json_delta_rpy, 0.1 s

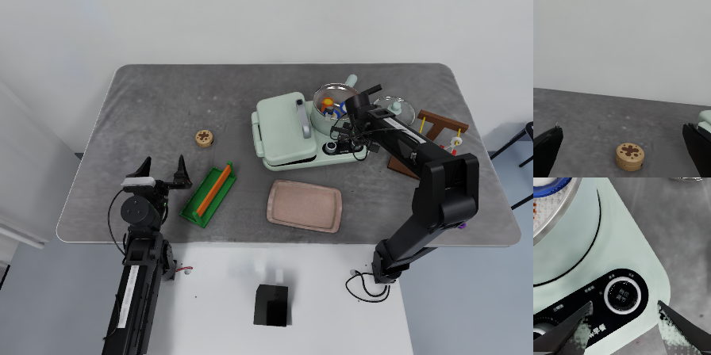R 378 -263 102, 45 -19 -87, -36 -93 2, 48. L 245 293 190, 100 -3 5, -4 -99 14, 88. Camera -177 5 860, 49 2 -87, 2 -100 -1

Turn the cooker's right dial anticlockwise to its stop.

{"right": {"position": {"x": 3.1, "y": -0.2, "z": -6.5}}}
